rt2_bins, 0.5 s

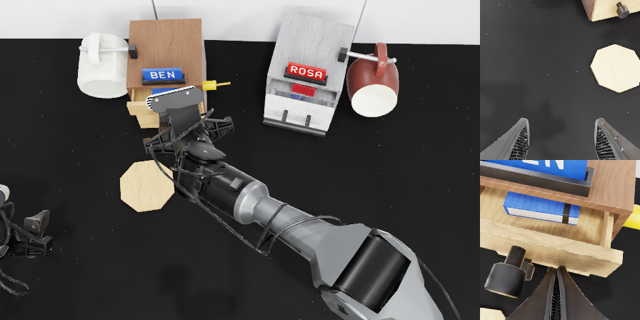R 437 75 111, 73 19 -65, 26 -96 1, 0. L 248 292 184, 64 -13 -76, -22 -98 -1, 49. Camera 22 -14 884, 40 -1 -92, -2 -100 0

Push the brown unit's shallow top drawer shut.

0 139 129 127 128 128 128 255 128 128 128 128 128 128 133
